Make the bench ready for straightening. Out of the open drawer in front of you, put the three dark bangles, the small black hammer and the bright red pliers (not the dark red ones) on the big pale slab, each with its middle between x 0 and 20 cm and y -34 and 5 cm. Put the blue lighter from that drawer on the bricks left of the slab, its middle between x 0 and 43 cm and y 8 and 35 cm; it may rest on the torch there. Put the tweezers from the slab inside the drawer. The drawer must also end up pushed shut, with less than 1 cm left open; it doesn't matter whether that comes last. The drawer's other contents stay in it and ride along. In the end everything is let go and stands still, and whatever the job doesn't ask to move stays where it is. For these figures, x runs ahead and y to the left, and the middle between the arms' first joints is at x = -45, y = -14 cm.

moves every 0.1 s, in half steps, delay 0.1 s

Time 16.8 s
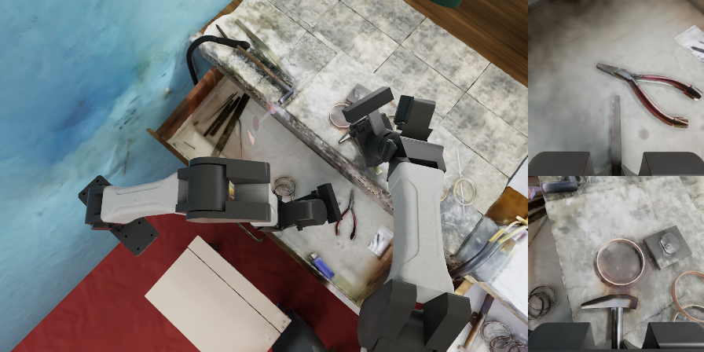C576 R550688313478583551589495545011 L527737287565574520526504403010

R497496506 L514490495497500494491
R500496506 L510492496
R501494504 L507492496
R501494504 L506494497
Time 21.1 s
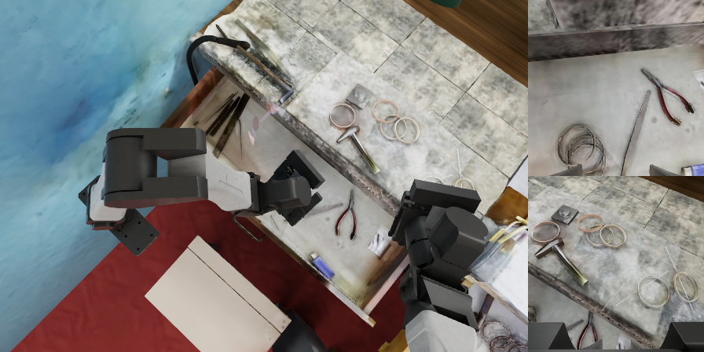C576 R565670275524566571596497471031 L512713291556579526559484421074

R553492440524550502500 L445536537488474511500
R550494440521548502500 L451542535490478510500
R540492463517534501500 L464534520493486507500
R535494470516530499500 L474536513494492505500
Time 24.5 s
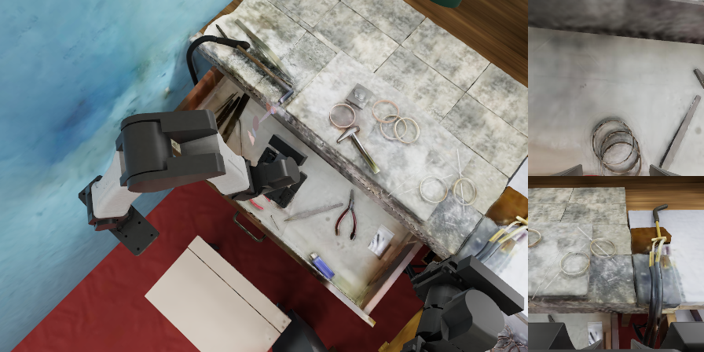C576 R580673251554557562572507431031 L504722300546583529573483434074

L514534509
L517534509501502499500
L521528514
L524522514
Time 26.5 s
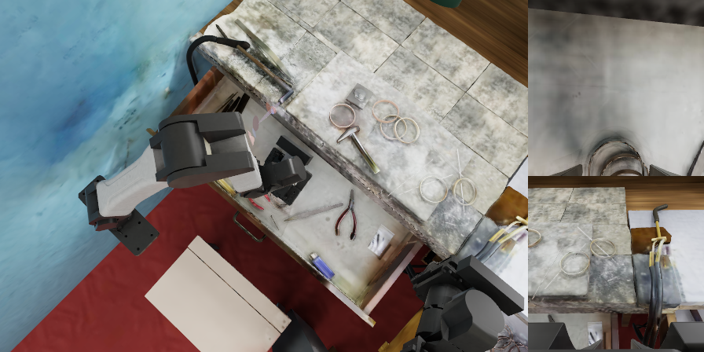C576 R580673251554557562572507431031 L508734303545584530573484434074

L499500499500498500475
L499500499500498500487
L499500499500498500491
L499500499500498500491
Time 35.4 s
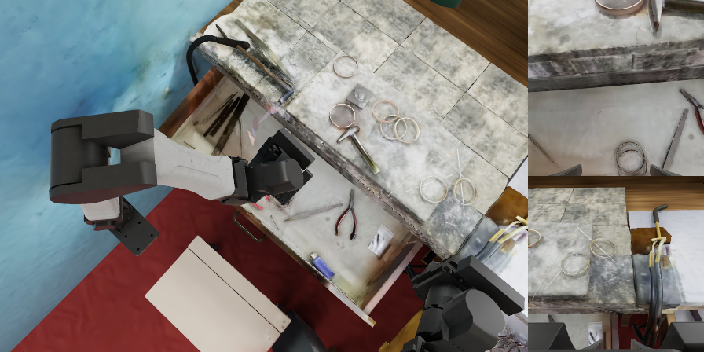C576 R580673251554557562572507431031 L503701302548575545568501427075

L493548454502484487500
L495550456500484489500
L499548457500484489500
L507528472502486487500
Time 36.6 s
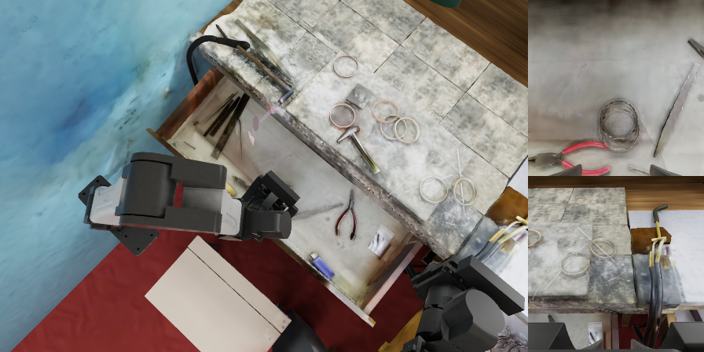C576 R580673251554557562572507431031 L496724287543577547571503430075

L528500507503494492500
L527502508503496492500
L525498509503496492500
L524492508503496492500
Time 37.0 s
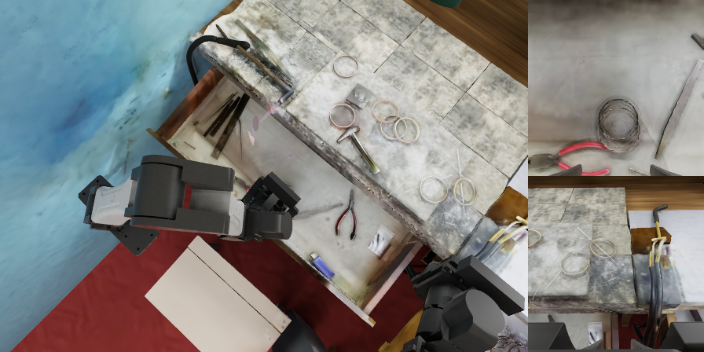C576 R580673251554557562572507431031 L497727287543577547571504430075

L522488507503496492500
L522486507503496492500
L522486507503496492500
L521488505502496493500
L518488505503496494500
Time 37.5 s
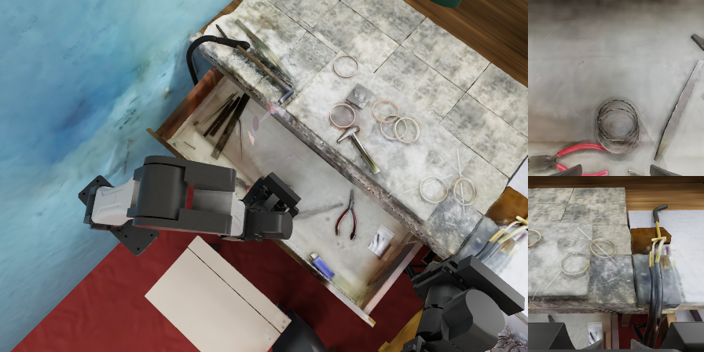C576 R580673251554557562572507431031 L498727287543577547571503430075

L513490505
L506494503
hold
hold
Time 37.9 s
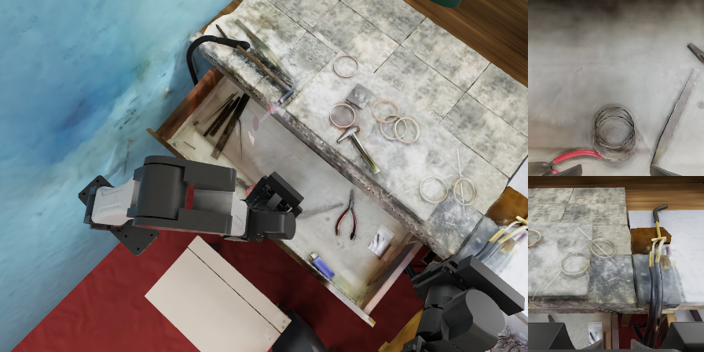C576 R580673251554557562572507431031 L500726288544575549572503431075

hold
hold
L512504508499502499500
L523510516499504496500
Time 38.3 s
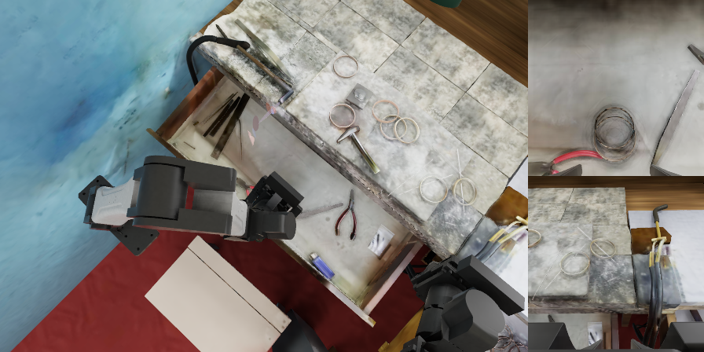C576 R580673251554557562572507431031 L500726288544575549573502431075

L526520517497504494500
L522532509497508494500
L508542500497510500500
L500548500496510504500
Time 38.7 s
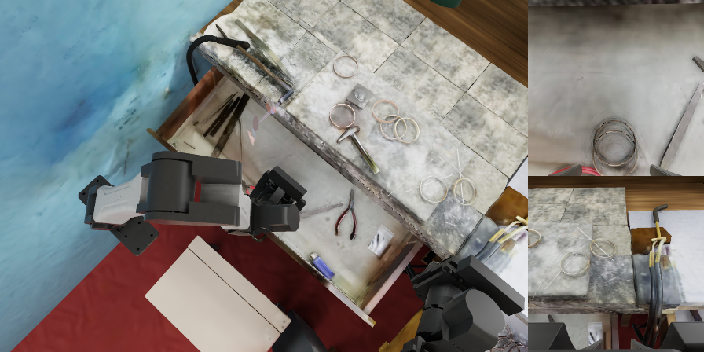C576 R580673251554557562572507431031 L503728291545573551574500433075

L507538505497508503500
L515528511496506501500
L519520512
L519516509497504497500
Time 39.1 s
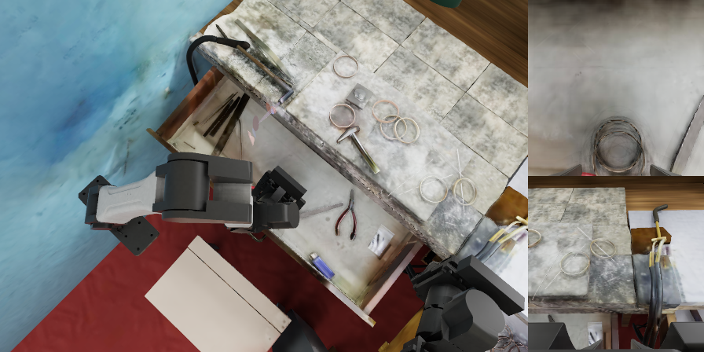C576 R580673251554557562572507431031 L503733293544574550574502432075

L510516502
L500516494497506503500
L498514491497506503500
L499512493497506503500
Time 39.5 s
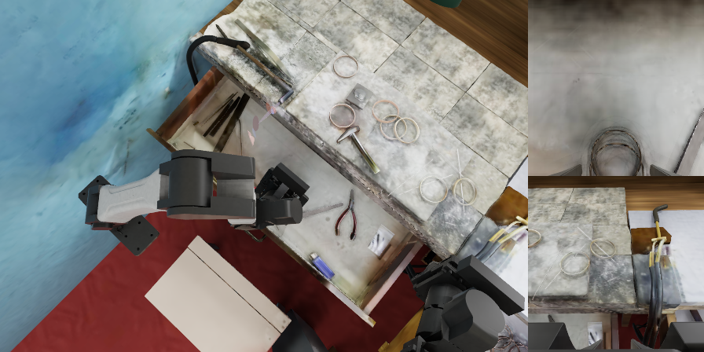C576 R580673251554557562572507431031 L505734295545574551574500433075

L496512493497506503500
L496512493497506503500
L496512493497506503500
L497508494
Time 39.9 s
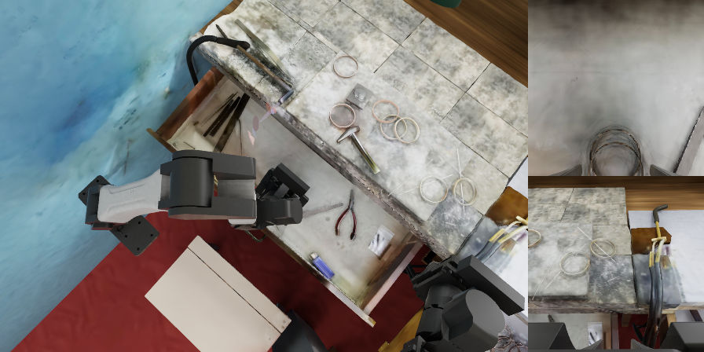C576 R580673251554557562572507431031 L505735295545574549573501432075

L500502497
hold
hold
hold
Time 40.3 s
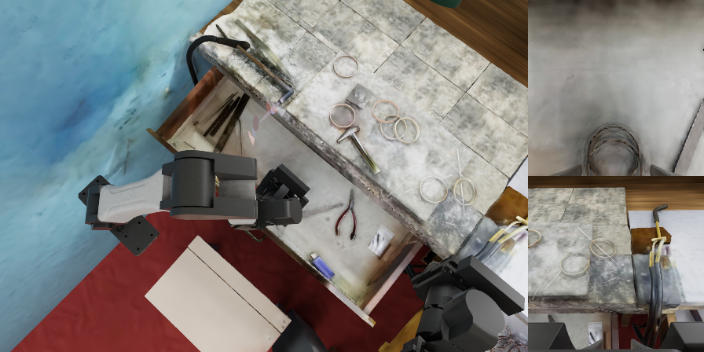C576 R580673251554557562572507431031 L505735294546575548572500431075

hold
hold
L496500501500498500474
L497500500500498500474
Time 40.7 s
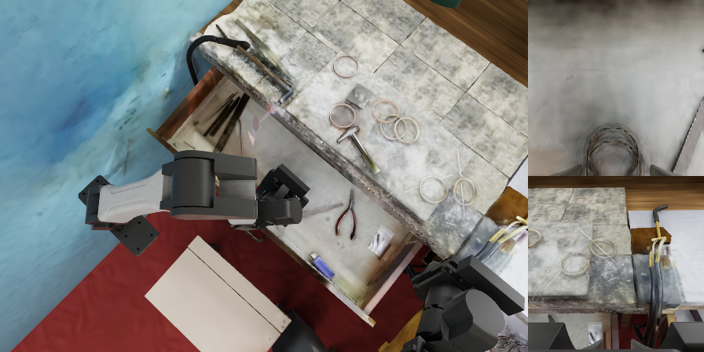C576 R580673251554557562572507431031 L505735294546575548572500431062

L497500500500498500487
L497500500500498500491
L497500500501500501491
L497500500501500501491
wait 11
L506470503500498497490
L513440502500498494490
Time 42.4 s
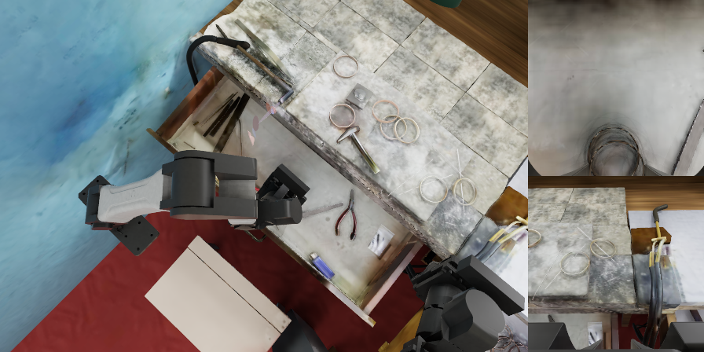C576 R580673251554557562572507431031 L505735294546575548572500431058

L510408505
L517384503500500492490
L511368512499500493490
L496366520
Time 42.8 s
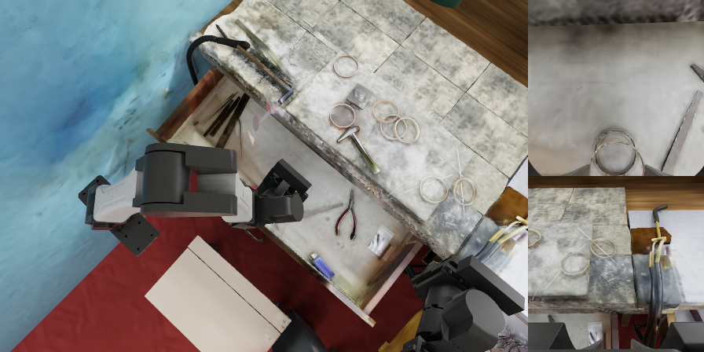C576 R580673251554557562572507431031 L506722294547574549573499431058

L482368533496500504490
L474374540494502508490
L473382541491506514490
L479384542491508514490
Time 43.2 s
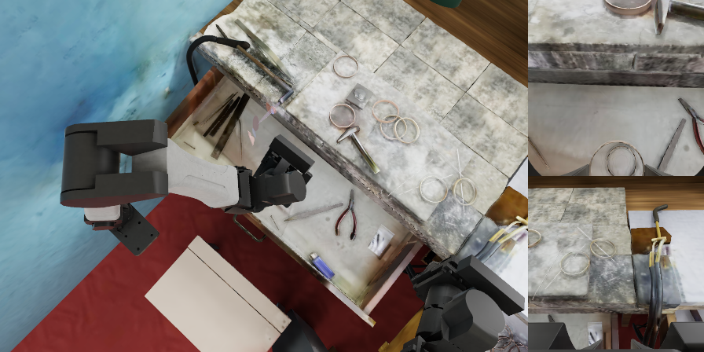C576 R580673251554557562572507431031 L505700301547572551575497434058

L498388545488510514490
L508392547488510514490
L519412553487512515490
L525432556485516516490
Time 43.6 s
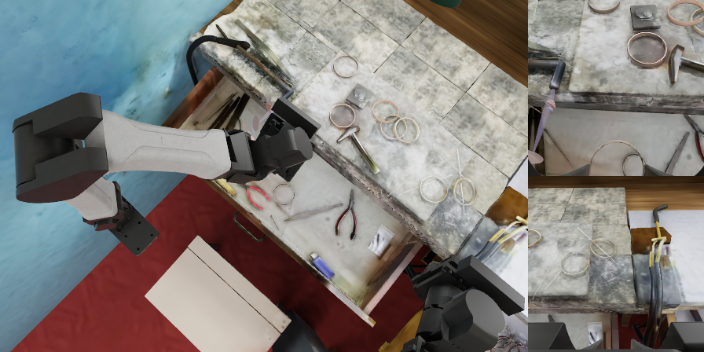C576 R580673251554557562572507431031 L506680314542576549576499435058

L536456562484518515490
L547480568482518516490
L552502571482516516490
L557508573484514512490
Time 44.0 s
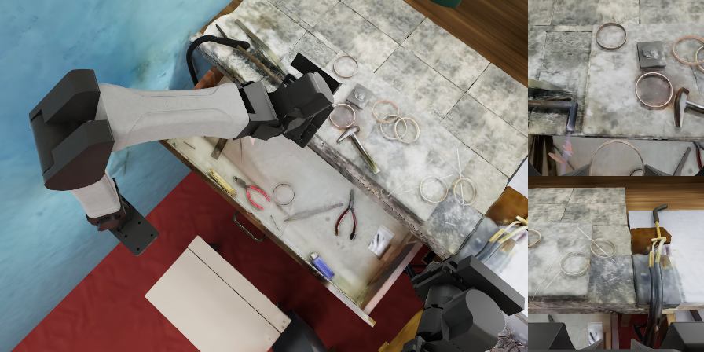C576 R580673251554557562572507431031 L512673327540580545575500434058

L562510576486512508490
L566510580487510504490
L576510585493508498490
L580512587496506493490
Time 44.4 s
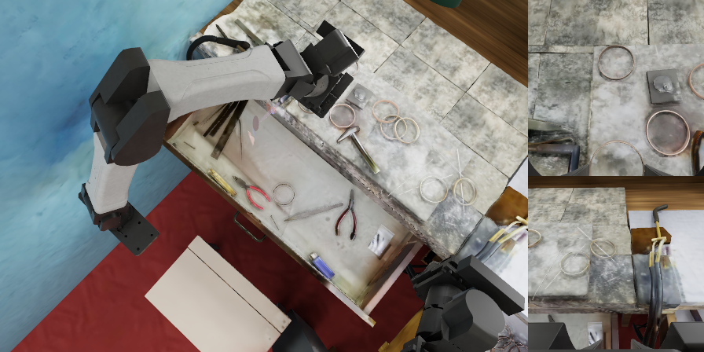C576 R580673251554557562572507431031 L522674342537584541575500434058

L570518566499506490490
L558524548500506489490
L533534518499508493490
L525536507497508494490
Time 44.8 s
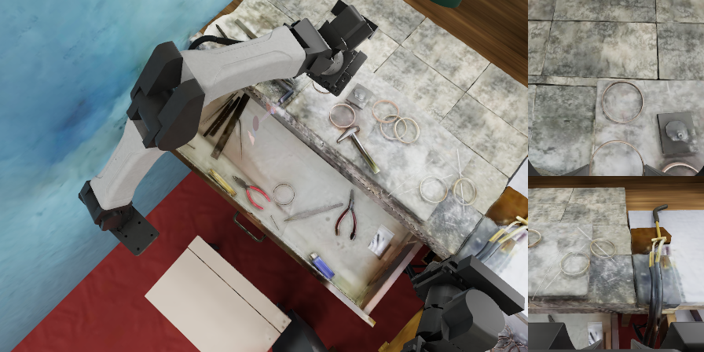C576 R580673251554557562572507431031 L530679355537583542576499435058

L523530501497506494490
L520528498497506494490
L517524498499506496490
L516520496499506496490
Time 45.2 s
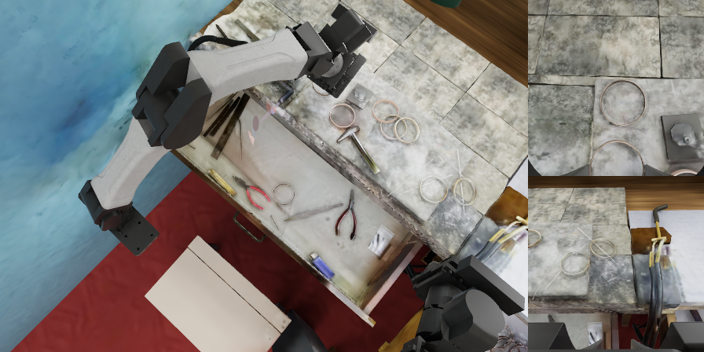C576 R580673251554557562572507431031 L530681355537583542575499434058

L514518498499506496490
L516516499497506494490
L514516498497506494490
L517514498497506494490
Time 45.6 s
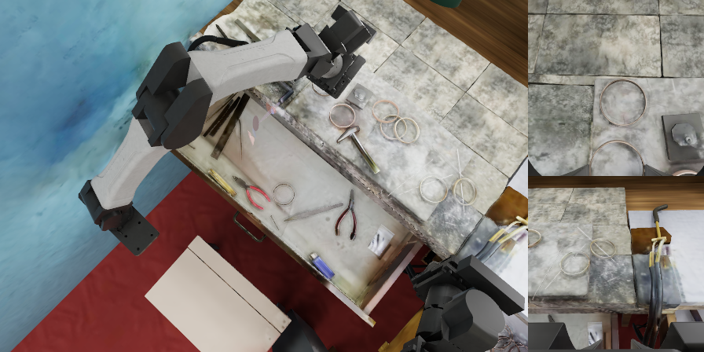C576 R580673251554557562572507431031 L531682355538583542575499434058

L513514496497504497490
L509510498
L506502500
L504498502
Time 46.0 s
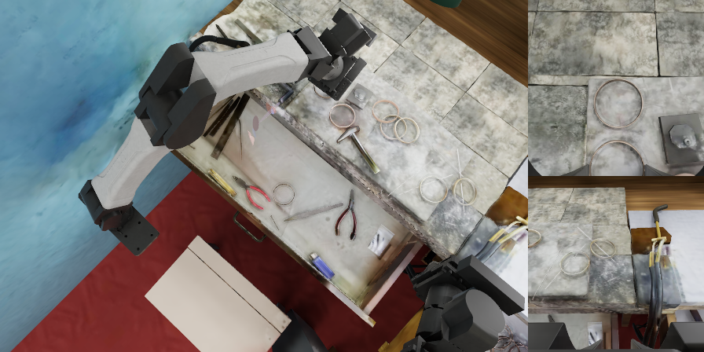C576 R580673251554557562572507431031 L532684355539583540574498433058

L504498502
L506498500
L504498502
L503498500
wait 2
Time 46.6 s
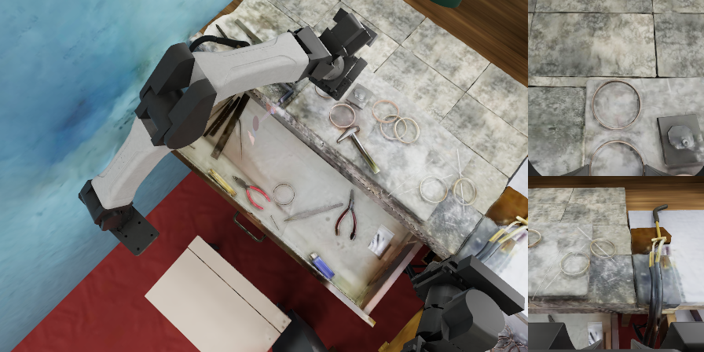C576 R580673251554557562572507431031 L532684355540583540574497432058

hold
L500498500501500499517
L500498500501500499517
L499498501501500499514
hold
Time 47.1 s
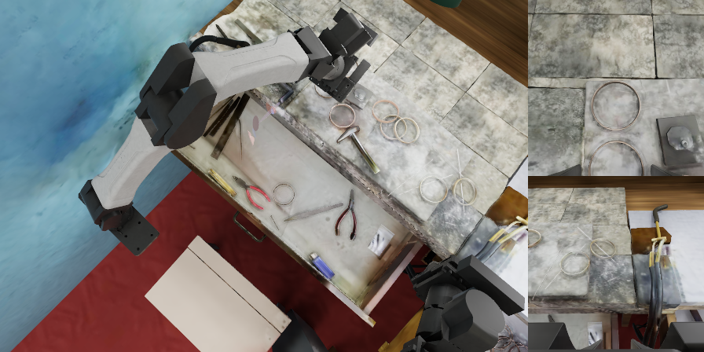C576 R580673251554557562572507431031 L533684355541582540573497432076

L496500498
L496500498
L494500497
L497496500
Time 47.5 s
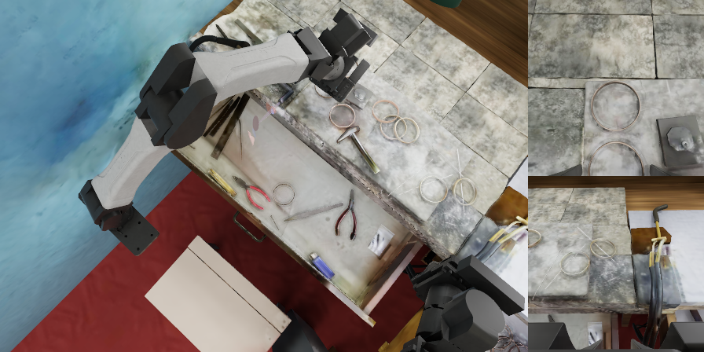C576 R580673251554557562572507431031 L533684355541582540573497432074

L493448495503500497500
L493396493506500492500
L486376485506500489500
L482366478506498489500
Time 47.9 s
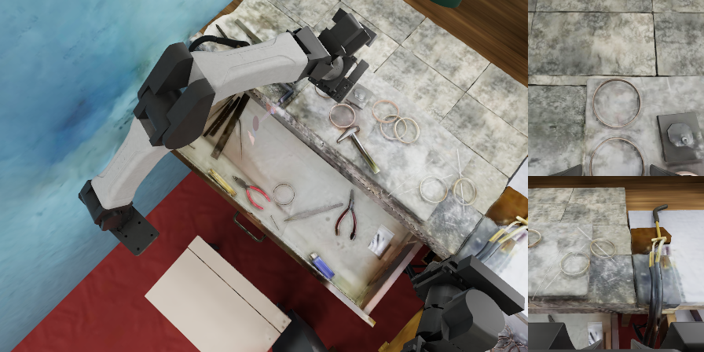C576 R580673251554557562572507431031 L531679354541582540573497432074

L476390459506498489500
L468430442503498494500
L459470423500496497500
L466482422503494494500
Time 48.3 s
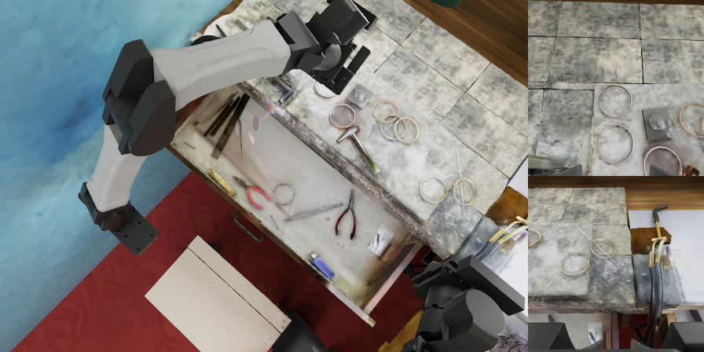C576 R580673251554557562572507431031 L527666349545579542573494432074

L468484427506494492500
L473476432510492488500
L478476438512492483500
L483484440513494482500
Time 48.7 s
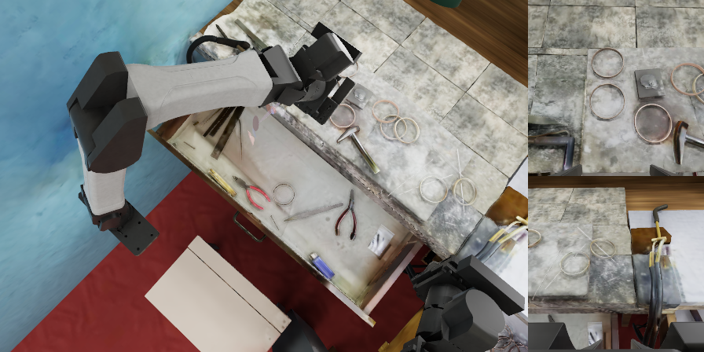C576 R580673251554557562572507431031 L519670334543580541573496432074

L485500443512494483500
L487514447512494483500
L493526457511494485500
L497534465509494486500
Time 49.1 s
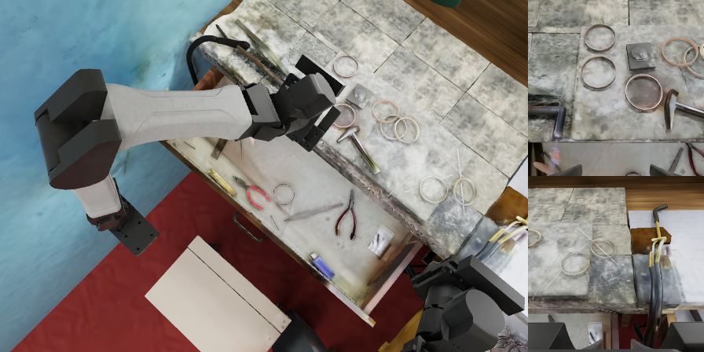C576 R580673251554557562572507431031 L513677321545578543573496431074

L502536473510494488500
L505540476509494489500
L505544473510494488500
L504552469509494486500
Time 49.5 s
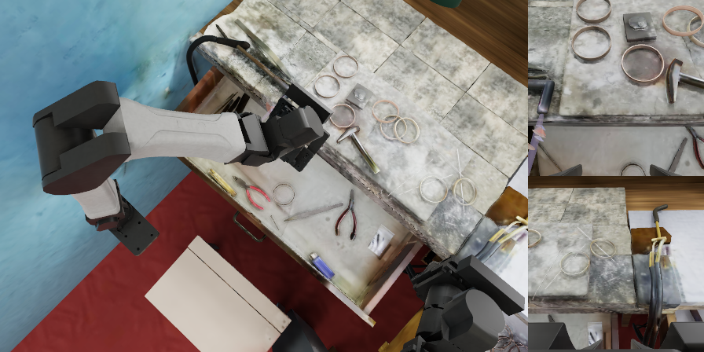C576 R580673251554557562572507431031 L510685316546577545573497432074

L499562463509494489500
L496568460507492490500
L497562459508492488500
L500556459508492485500
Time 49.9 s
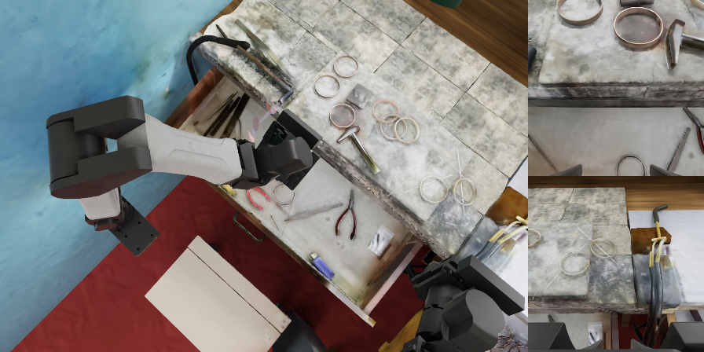C576 R580673251554557562572507431031 L507697308546575547573498431074

L500554459508492485500
L503552459508492485500
L502552458508492485500
L502554458508492485500
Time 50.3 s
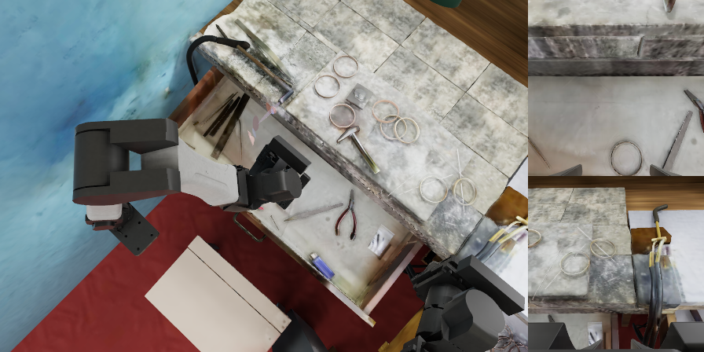C576 R580673251554557562572507431031 L503708300548573548573498431074

L502552460505494487500
L504546466503496489500
L507534475503496489500
L512528483503498492500
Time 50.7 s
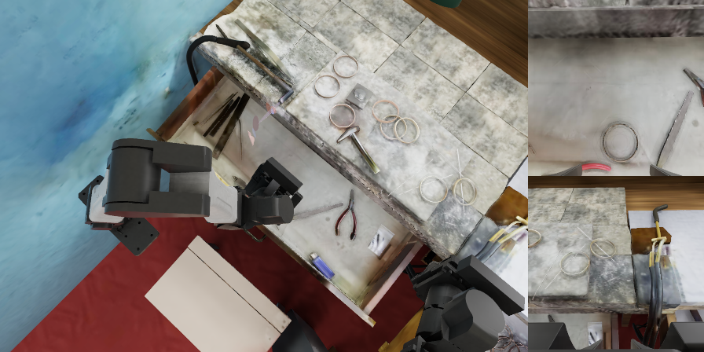C576 R580673251554557562572507431031 L501718292549572549572498431074

L513526491503498494500
L512526495503500497500
L513520496
L519514494504502496500
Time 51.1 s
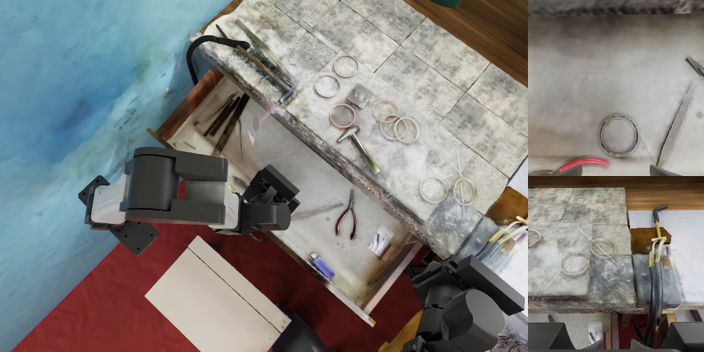C576 R580673251554557562572507431031 L499724291549573549572498431074

L523506495503502494500
L524504500504500496500
L522506507504498496500
L521508508503496497500
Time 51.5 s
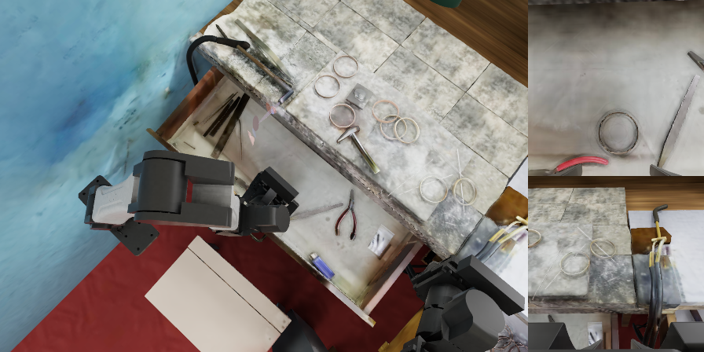C576 R580673251554557562572507431031 L500726290549573548571498430074

L517508509
L514504509
L515500508
L517498506
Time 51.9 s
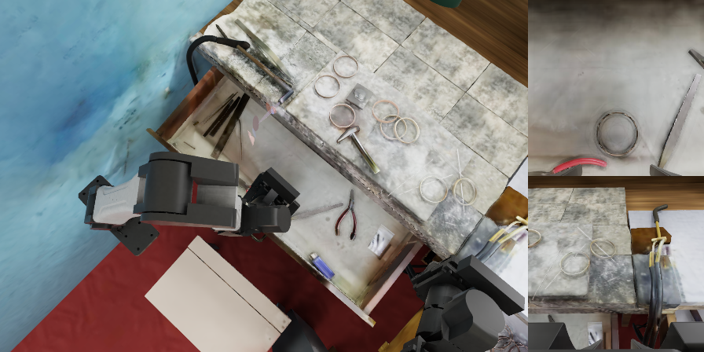C576 R580673251554557562572507431031 L500727290549573548571499430074

L517498506
L517498506
L517498506
L513498505
L507498505
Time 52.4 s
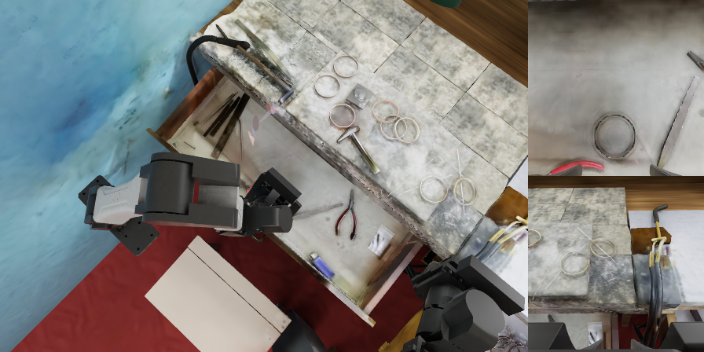C576 R580673251554557562572507431031 L502727290549572549572498430074

hold
hold
hold
hold
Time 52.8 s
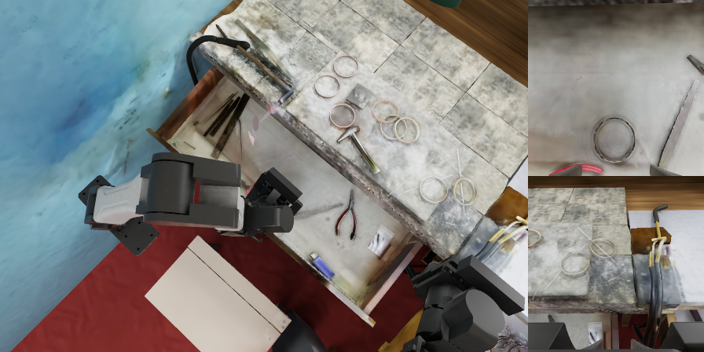C576 R580673251554557562572507431031 L502727291549571550572499431074

hold
L508502512500502500500
L516502523500506500500
L529502531499502493500
L541500527496498487500
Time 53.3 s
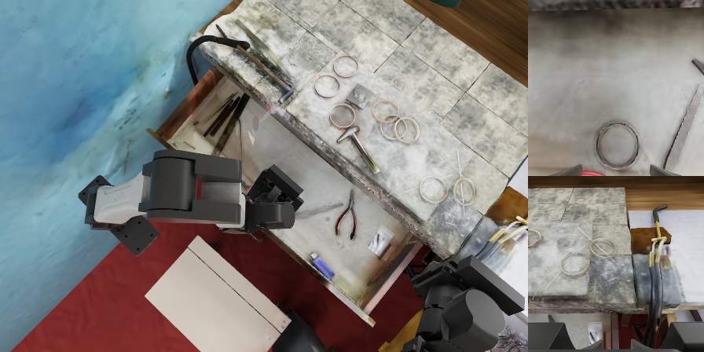C576 R580673251554557562572507431031 L503728294549571551573499432074

L528516501496504493500
L511530482496510498500
L497542479496512504500
L491544481497512508500
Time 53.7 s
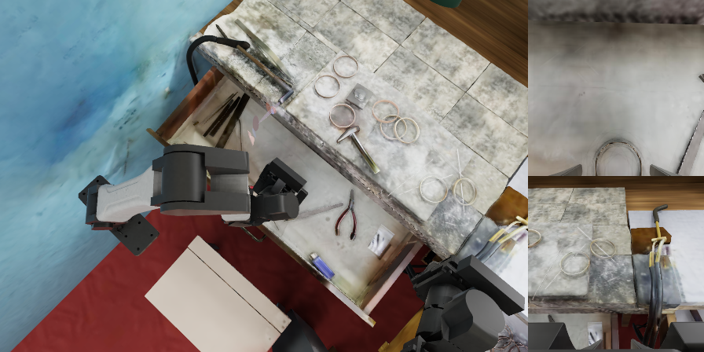C576 R580673251554557562572507431031 L505732297549569552574497433074

L505532490497510506500
L520518498497508500500
L527508502496506496500
L521510502494504497500
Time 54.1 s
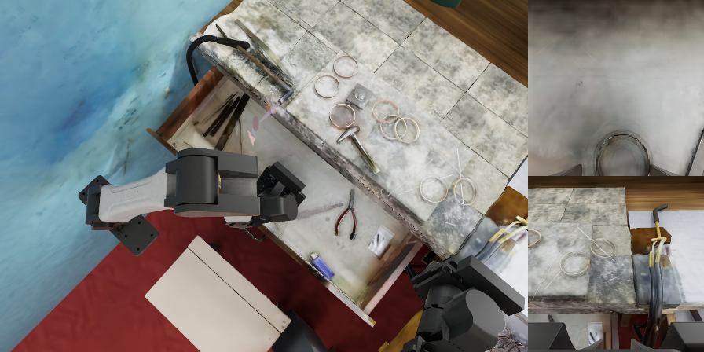C576 R580673251554557562572507431031 L505736297549571551573499432074

L508508500
L504506496
L502504490496506501500
L502504490496506501500
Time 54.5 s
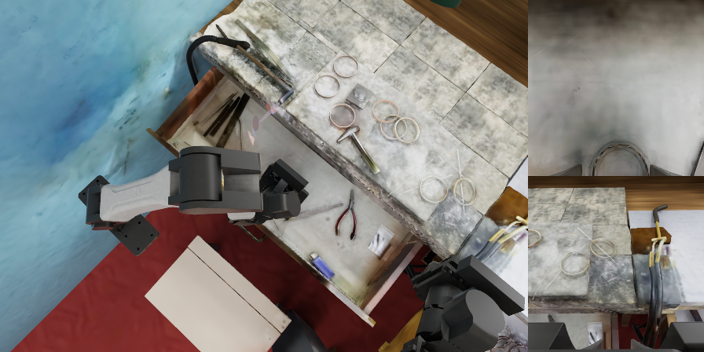C576 R580673251554557562572507431031 L507736299549570552574498432074

L500504489497506503500
L500504489497506503500
L500504492
L499504496
L497502497
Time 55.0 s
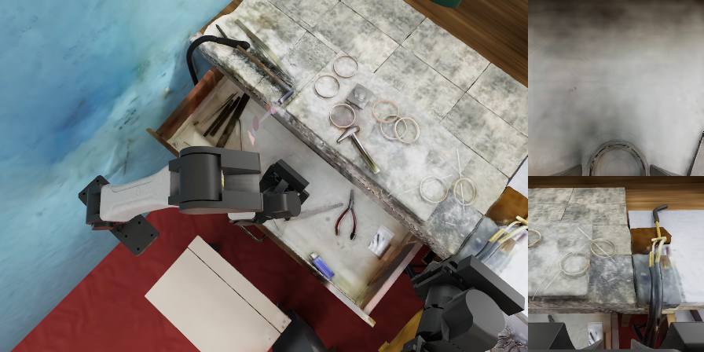C576 R580673251554557562572507431031 L508736298550571550572497431074

L497502497
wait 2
L496502501
hold
L497500500500498500474
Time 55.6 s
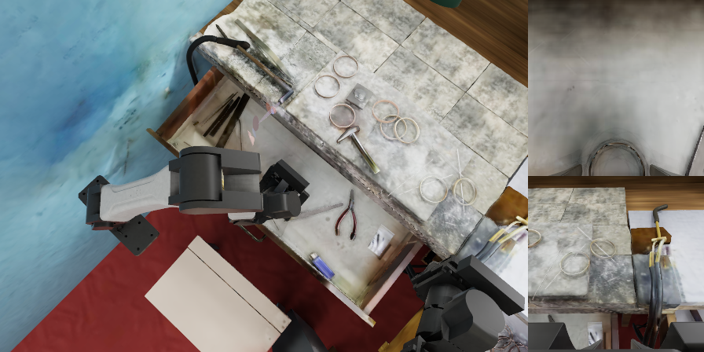C576 R580673251554557562572507431031 L507737298550571549572497431074

L497500500500500500474
L499500501500498500487
L499500501500498500491
L499500501500500500491
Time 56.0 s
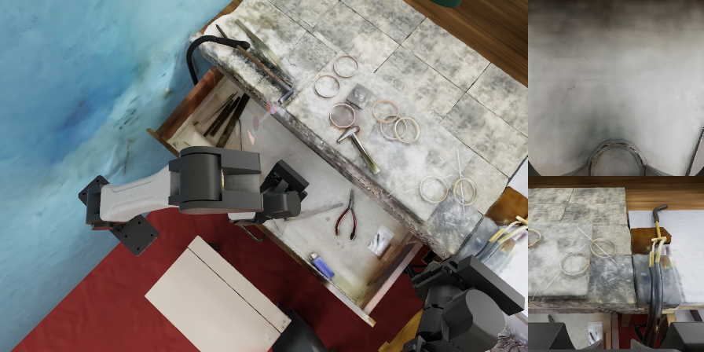C576 R580673251554557562572507431031 L507737298550571549572498431058

L499500501500500500491
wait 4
L508470500502500496490
L516438499502500493490
L513404502500500494490
L517376503500498492490
L514356509499498493490
L500354511
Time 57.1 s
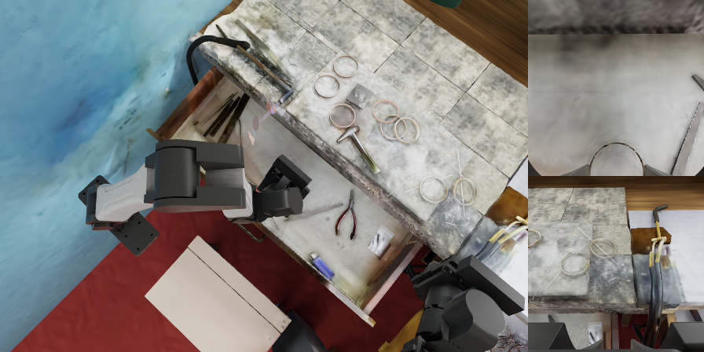C576 R580673251554557562572507431031 L510721298552569549572495431058

L475360520498500507490
L458368528497502511490
L448378538497502517490
L443384542495504518490
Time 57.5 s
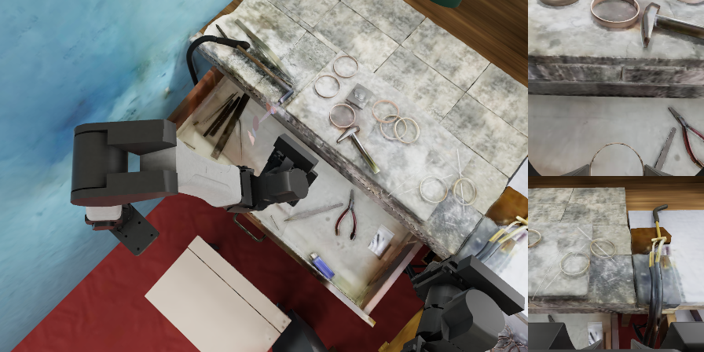C576 R580673251554557562572507431031 L509697303554568550573492432058

L454396551495506521490
L472396558494508520490
L497414568492510518490
L511430574492514518490
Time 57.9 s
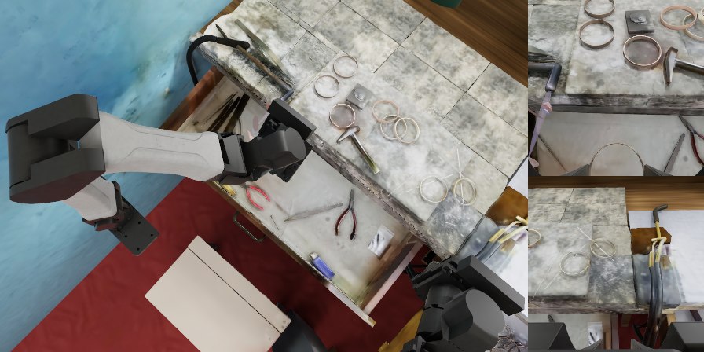C576 R580673251554557562572507431031 L505683313548573549574496433058

L531456578491514517490
L546482580492514515490
L561506580493512510490
L568512579496508504490
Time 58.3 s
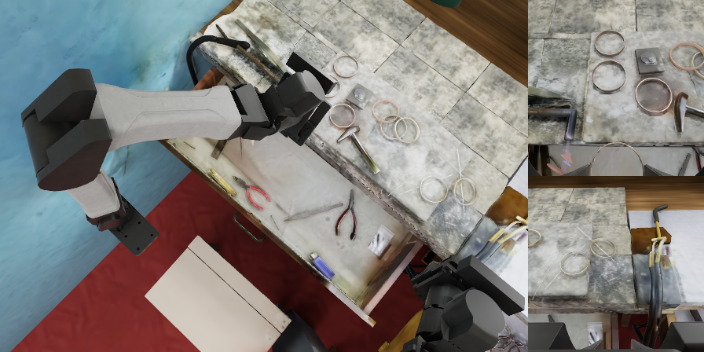C576 R580673251554557562572507431031 L513674328546576546573497432058

L561516563500506497490
L552516547502504493490
L529522522503504494490
L522524512502502496490
